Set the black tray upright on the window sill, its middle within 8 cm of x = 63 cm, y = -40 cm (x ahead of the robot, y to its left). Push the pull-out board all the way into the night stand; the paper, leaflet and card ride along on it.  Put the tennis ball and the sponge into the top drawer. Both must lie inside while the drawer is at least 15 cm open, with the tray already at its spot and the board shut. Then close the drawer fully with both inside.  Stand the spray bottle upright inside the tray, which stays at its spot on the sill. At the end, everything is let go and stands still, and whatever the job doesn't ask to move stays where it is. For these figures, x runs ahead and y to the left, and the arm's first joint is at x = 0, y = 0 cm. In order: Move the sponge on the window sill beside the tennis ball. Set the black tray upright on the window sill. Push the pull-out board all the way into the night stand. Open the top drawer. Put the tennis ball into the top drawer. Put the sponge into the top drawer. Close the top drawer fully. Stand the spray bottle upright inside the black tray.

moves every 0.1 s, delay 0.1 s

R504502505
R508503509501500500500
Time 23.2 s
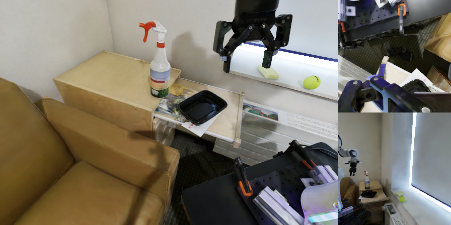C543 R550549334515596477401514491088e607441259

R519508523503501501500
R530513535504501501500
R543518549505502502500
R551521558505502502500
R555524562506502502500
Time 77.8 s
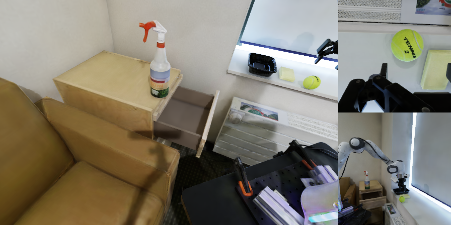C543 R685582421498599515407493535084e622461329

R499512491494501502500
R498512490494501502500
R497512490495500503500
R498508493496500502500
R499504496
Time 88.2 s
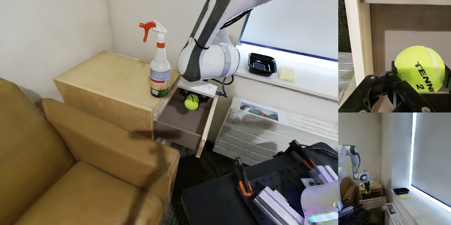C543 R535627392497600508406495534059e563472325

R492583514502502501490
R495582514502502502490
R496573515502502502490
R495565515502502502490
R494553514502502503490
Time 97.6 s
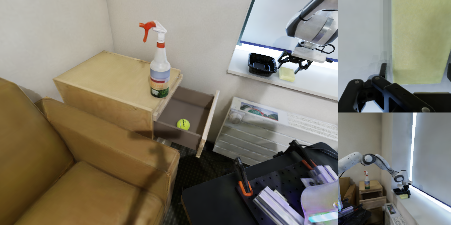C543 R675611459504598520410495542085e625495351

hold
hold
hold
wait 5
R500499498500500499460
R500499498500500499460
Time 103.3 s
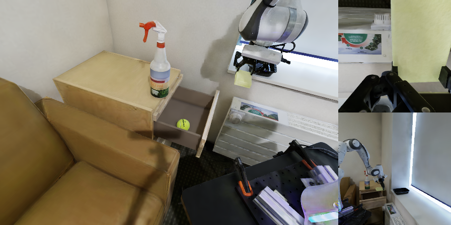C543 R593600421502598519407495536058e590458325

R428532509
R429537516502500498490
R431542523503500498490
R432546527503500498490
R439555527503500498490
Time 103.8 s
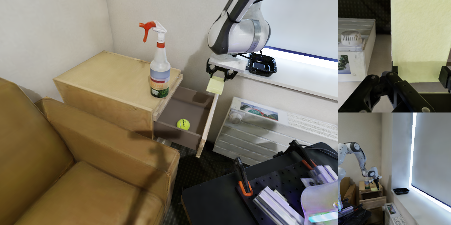C543 R564610419502598518407495536058e576465327

R445562526
R458571523e470566531
R467577521e477570532
R480581519
R489582518
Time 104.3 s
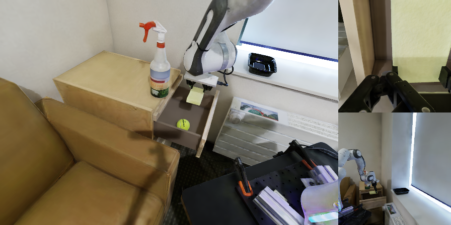C543 R547630422504598519406497535058e563483335

R494581518502501502490
R496579517502501502490
R495570517502501503490
R494562516503501503490
R493551515503501503490
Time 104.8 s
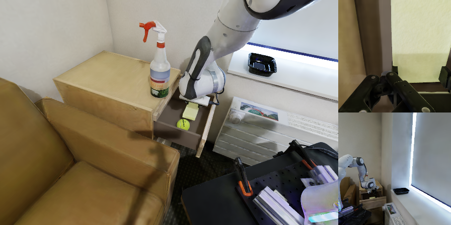C543 R546656422506598518407499536058e560504342

R493542514503501503490
R493529513502501503490
R494518512502501503490
R495510511502501503490
R496506510502501503490
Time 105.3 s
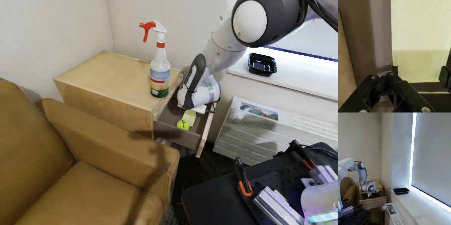C543 R546668424506598519407499536058e560516344

R496505509502501503522
R497505507501501503522
R498505506501501503522
R499505504501500502515
R499503502501499501505
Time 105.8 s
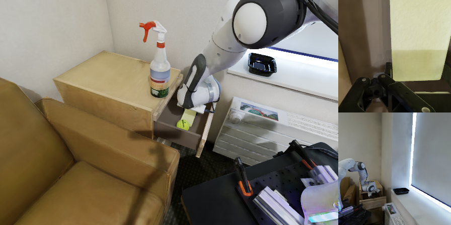C543 R545668426504598520407496537077e561517345

R499502501
hold
hold
R500498499
R500498499
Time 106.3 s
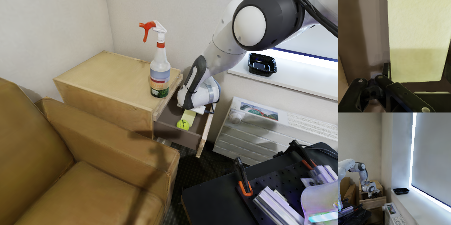C543 R544669426503598521407495536080e562518345

R501498499
R501498499
R501498499
R501498499
R501498499
R501486499
R502474499
R503451496496500503493
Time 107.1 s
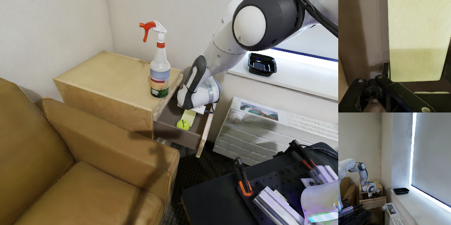C543 R544669427502598521407495535080e562517345

R505431491492500505493
R507415483485499511483
R508406476479498515488
R517407466476496520475
R527413458476495523485
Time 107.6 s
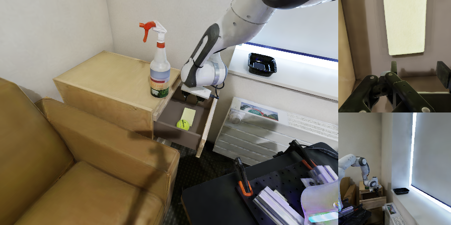C543 R544647428492599511407489535060e573500347

R545438447481494524470
R557462438486494524480
R565485432490494523474
R567498430492494522484
R562510434494495523473
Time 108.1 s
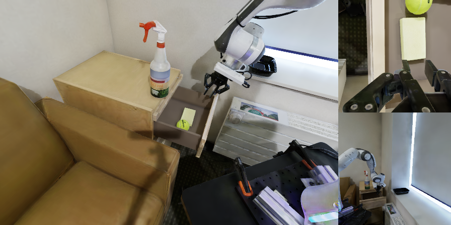C543 R562629415463593492411468533025e606481347

R556517439496495525481
R530537456499496525488
R507557471501497524500
R485567486503499521500
R472570497503500519500
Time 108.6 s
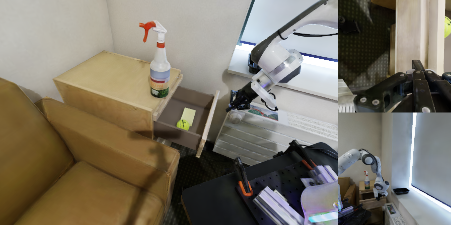C543 R582639398440579488421445529000e635488345

R472558505503501515500
R478547510503502511500
R486529511502502507500
R492515510501502504500
R495506507
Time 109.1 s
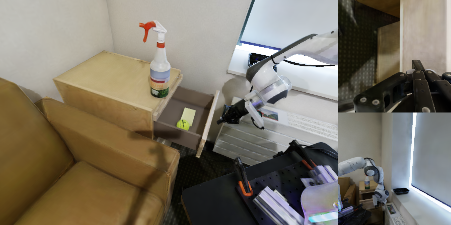C543 R576657397429570490430433526000e643509348

R496502504
R496501501
R496502499
R497502499
R497502499
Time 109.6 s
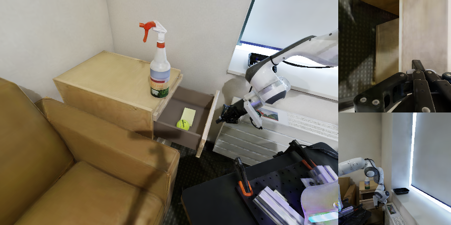C543 R575657398428569491431432525000e643511348

R498501500
hold
hold
hold
hold
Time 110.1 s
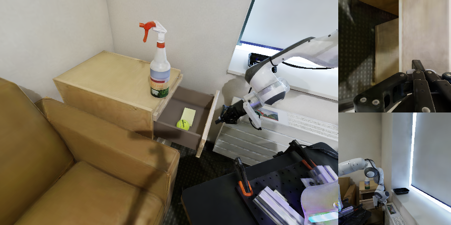C543 R575658398428569491432432526000e643512348

hold
hold
hold
R495500501
R490500503
R485500505
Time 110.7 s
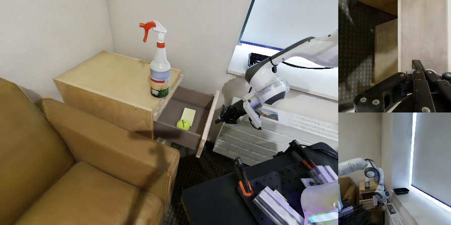C543 R574657398427568491432431526000e643512348

R482502506
R481504507
R481505508
R478506510
R472506513
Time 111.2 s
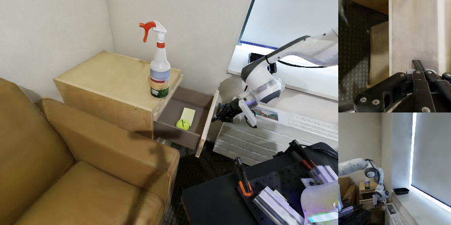C543 R569656400427567490433431527000e640513350

R461505517501501500500
R451505521502501501500
R444505524503501503500
R439505525503501505500
R438505526503501506500
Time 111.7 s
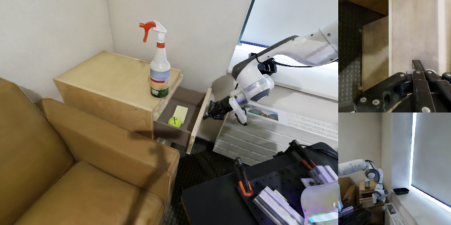C543 R556656405425566490434429525000e635517352

R438506526503501506500
R438506526503502506500
R438506526503502507500
R438506526503502507500
R438506526503501507500
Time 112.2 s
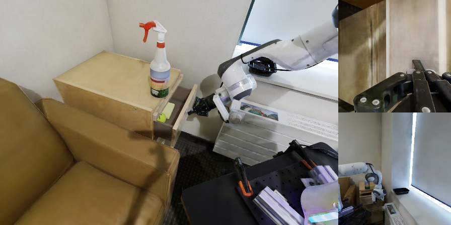C543 R537656412420560492440423523000e627526355

R444506524503501506500
R450505521503501505500e461525504
R462505517502501503500e465517503
R472505513
R480505510
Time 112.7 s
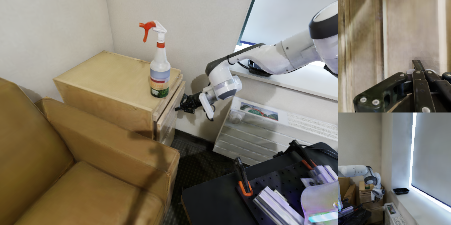C543 R520656418416554495446419523000e618534356

R485505508
R490505506
R493505505e485502501
R495504504e486501501
R495504503
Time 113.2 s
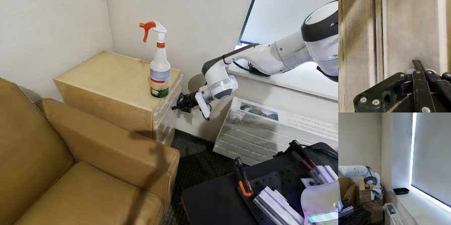C543 R516657420415553495447418523000e614535356

R496504503502498499500
R496503502502498499500
R496503502
R496502501
R496501501
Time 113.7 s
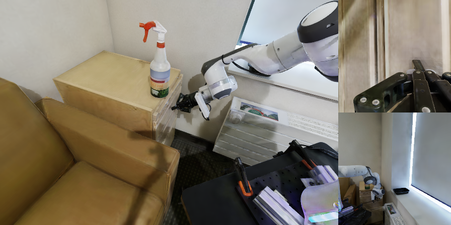C543 R516657421416553495447418522000e612536356

R496500500
R496500500
R496500500
R496500500
R496500500
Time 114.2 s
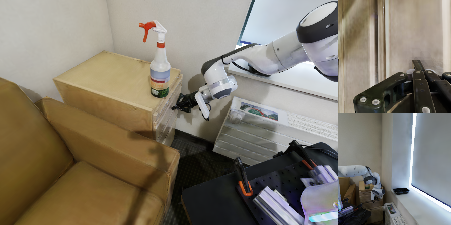C543 R516658421416554495447418521000e612535356

R496500500
R496499500
R496499500
R496499500
R508495496
R520491492
R534472487
R549453480
R556432474504496497514
R558418469508493494505
R549417464514488490509
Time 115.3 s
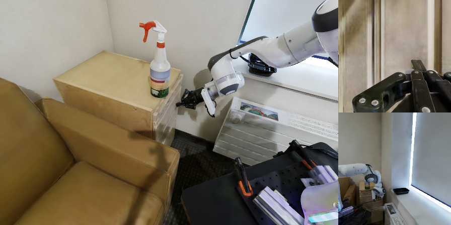C543 R524648421415552496448417518007e618526356

R539422460518485486500
R531432457521482483513e512399475
R526441457523481481507e502406472
R527446460524480480512
R528448463524481481507
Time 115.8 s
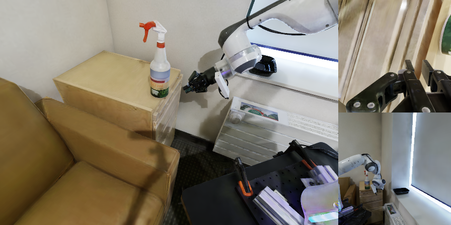C543 R529620417421561497439421488021e625497351

R531450465525481481512
R534451466525481481507
R535451466525481481512
R536452467525481481508
R537451468525481480512
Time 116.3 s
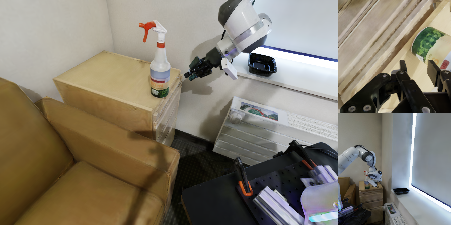C543 R530600412432573502435441452039e621475341

R537450469525481480507
R537447469525480480512
R537445470524479480507
R537440471522477480511
R537438472519475479505
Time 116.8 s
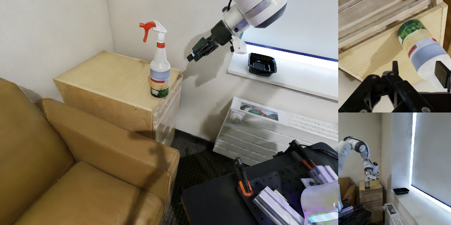C543 R530575408440579511444469423056e616456323

R535435473514473479510
R535436476511473478500
R527439483509473478506
R520442491509473477500
R501459501508476479500
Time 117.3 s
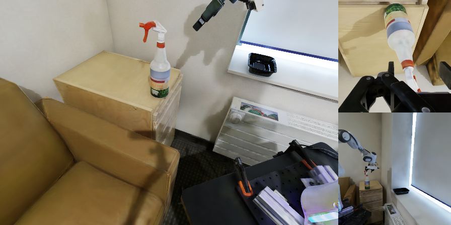C543 R527543402444583504476489404068e598442296

R504480505505484484500
R502491511503489489500e490504510
R503501513499491495500e477508513
R495509519499491496500
R485520524500491494500
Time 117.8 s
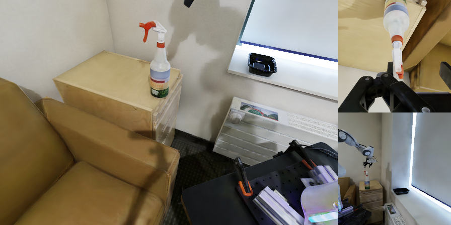C543 R515528401453588500499500400069e587443292

R487530525500494492500
R493539527501496489500
R508541526500499488500
R521537525500502490500
R530531524499504491500
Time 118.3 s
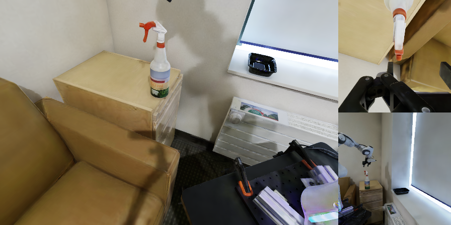C543 R500528402452588496512501401069e574448294

R534526522499504493500
R534524520498504494500
R533524519498504494500
R531522518499504495500
R525517516500504496500
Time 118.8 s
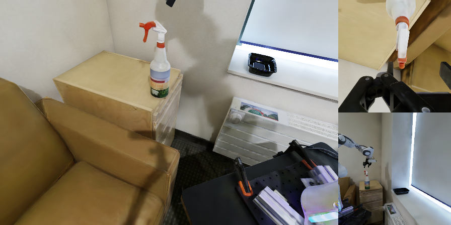C543 R503531405456589495511500401069e570450296

R517509511500503497500
R508503505
R502499501
R499497499
R499496499
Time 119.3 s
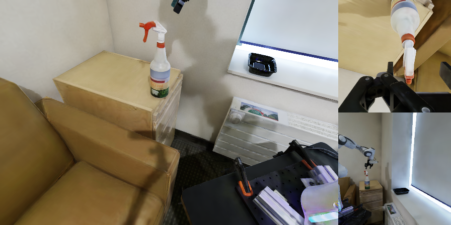C543 R508536408459591496508500400069e568452298

R499496499
R500497498
R500498498
R500499498
R500498498
R500498498
R500498498
R494508497
R488517497499499501500
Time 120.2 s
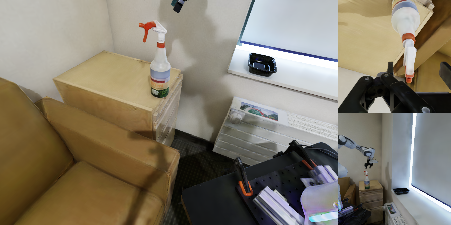C543 R508535409459591497509500400069e568452298

R481531497500498501500
R478543500500498501500
R479551504
R482555508
R486549510
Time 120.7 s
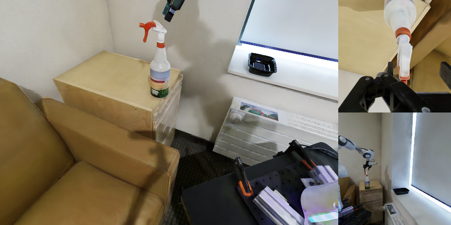C543 R501543405458590493511497401069e565454298

R490541511503500500500
R495528511503500500500
R498517512503500501500
R500509512503500501500
R500506512503500502500
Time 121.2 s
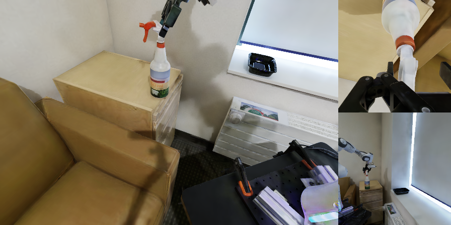C543 R498554404460591492511497401069e559458300

R499506512503499502500
R499506511503499502500
R499506510503500501500
R499505507
R499504504
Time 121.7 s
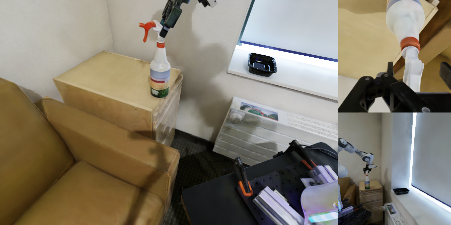C543 R498555406458591494511499401069e559459301

R498502502
hold
hold
R500498500
R501498499
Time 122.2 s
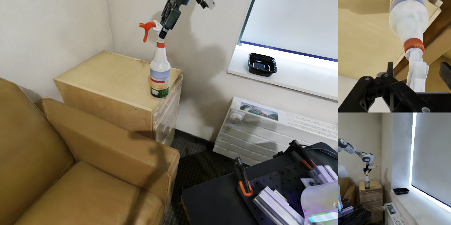C543 R497556407459591495512500401069e557460301

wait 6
R501499499500500500460
R501499499500500500460
R500498498500500500460
R500498498500500500460
R500498498499500500460
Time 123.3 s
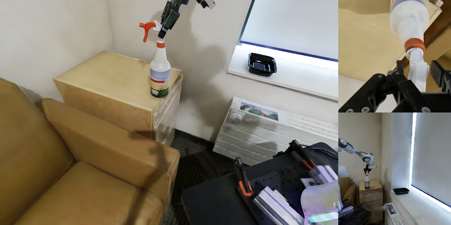C543 R497556408458591495511500401040e557460301

R500498498499500500465
R500487498499500500474
R500476498499500500475
R500460498499500500475
R499445498499500501475
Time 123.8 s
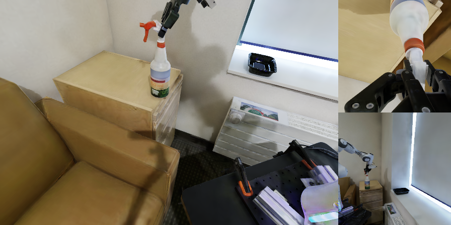C543 R498555408459591496511500401024e558459301

R497441498
R495443498
R495458497
R496471497
R497481497
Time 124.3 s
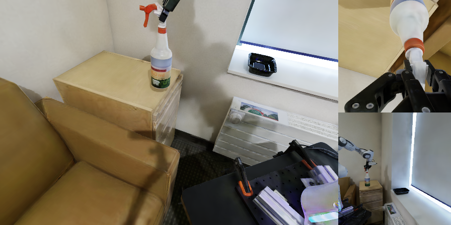C543 R498542408458591496511501401024e562456299

R497485497
R497486498
R496486498
R496486498
R497488499
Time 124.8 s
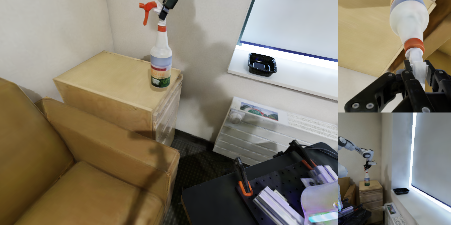C543 R498540407459591495511500401024e562456299

R499492500
R500497500
hold
R501502500
R501503500
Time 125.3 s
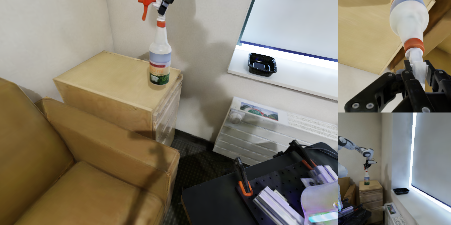C543 R497537407458591495511500401024e563455299

R500503500
R500503500
R500503500
R500503500
R500503500
R500503500
R500502500
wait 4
R510499502501503500490
R520498502501506500490
R543495502501513500490
R562491500501519500490
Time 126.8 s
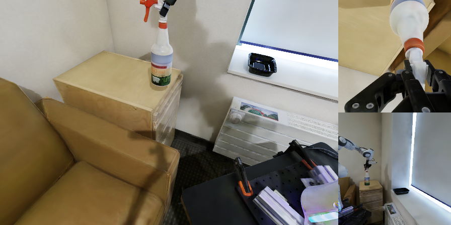C543 R500538408459591496508499400024e565454298

R577487495500524501490
R578484490499525503490
R557491485498519506490
R545498483497516507490e550479482
R529505484496513508490e522490482
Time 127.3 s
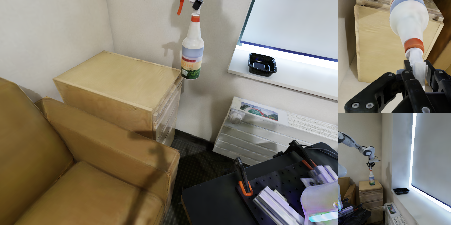C543 R528532411464592511480504402024e579445290

R542502489498518504490
R557495496501523501490
R573489499502528499490
R584485499503530497490
R587483496503531496490
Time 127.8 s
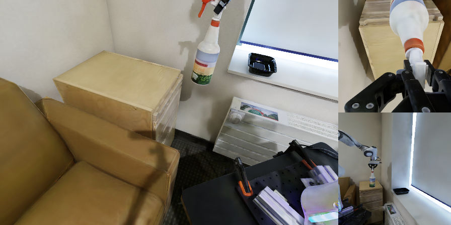C543 R548533409459590516456496410024e583443284

R587483495502531496490e472509464
R586483494502532497490e478508471
R584484499502531498490
R584485505502530498490
R584487516502529497490
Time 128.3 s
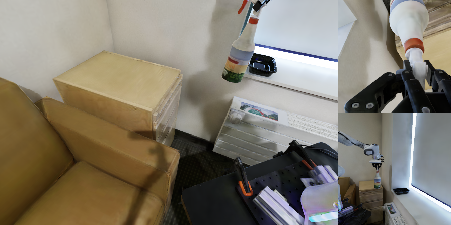C543 R581529410470591529426497433024e578444277

R585488525501528497490
R582489537501526497490e528493530
R576489549501524498490e547490540
R565490565502521500490
R556490576503518502490
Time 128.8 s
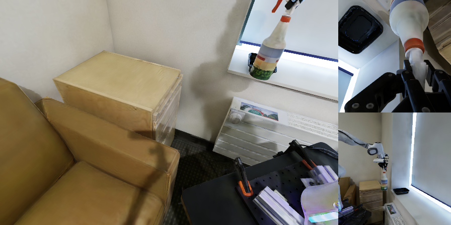C543 R612528418486592537407501462024e584443284

R545491580503514503490
R529489568504509505490
R526488574505508507490
R527489580505508507490
R529492589505509506490
